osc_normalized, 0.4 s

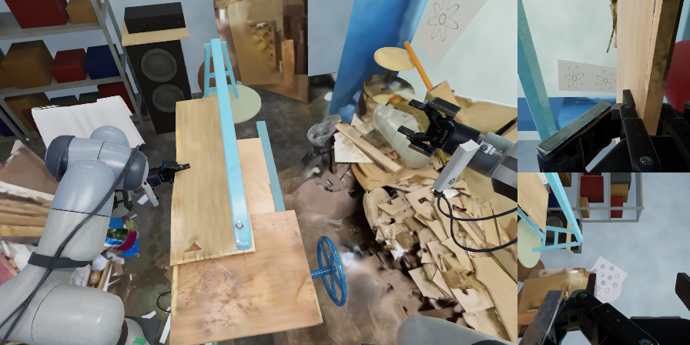R 515 -324 446, 64 77 -4, 3 3 100, 80. L 643 356 6, 46 -89 1, 1 -1 -100, 15. Camera -111 -18 940, 63 7 -77, 11 -99 0

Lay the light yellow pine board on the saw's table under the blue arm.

[0.000, 0.000, 0.000, 0.000, 0.000, 0.000, -0.81, -0.002, -0.002, 0.000, 0.000, 0.000, 0.000, 1.00]
